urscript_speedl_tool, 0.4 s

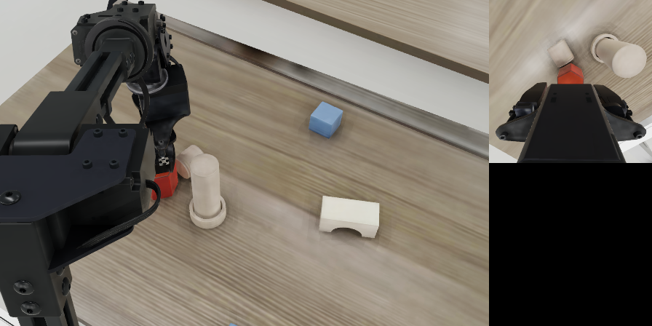R -92 507 418, 0 100 1, 26 0 -97, 51. Camera 583, 0 79 61, 100 0 0

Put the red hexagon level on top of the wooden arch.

speedl(in_tool([-0.003, -0.002, 0.013, 0.01, 0.00, 0.00]), a=5)
rq_move(1)
